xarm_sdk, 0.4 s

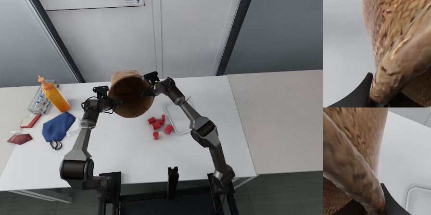R 457 43 271, 51 38 -78, 50 -86 -9, 11. L 384 260 269, 61 -5 -79, 1 -100 7, 12. Camera -192 -12 1057, 56 0 -83, -4 -100 -3
right.set_servo_cartesian([456.6, 42.6, 271.0, -173.1, -38.7, 25.7])
right.set_gripper_position(97)
left.set_servo_cartesian([384.3, 260.4, 268.8, 174.8, -37.6, 4.0])
left.set_gripper_position(104)

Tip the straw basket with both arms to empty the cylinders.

right.set_servo_cartesian([453.2, 46.5, 272.7, -174.1, -39.3, 27.7])
right.set_gripper_position(0)
left.set_servo_cartesian([387.2, 261.0, 273.3, 174.9, -38.9, 4.2])
left.set_gripper_position(0)
